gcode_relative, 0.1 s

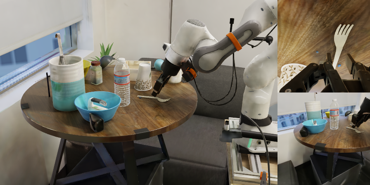R 418 82 34, 43 -10 -90, 22 98 -1, 34. Camera 230 1366 590, 18 -90 -39, -98 -20 0

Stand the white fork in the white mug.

G91 G1 X-0.4 Y0.1 Z-3.2 A0.0 B0.0 C0.0 S34.4
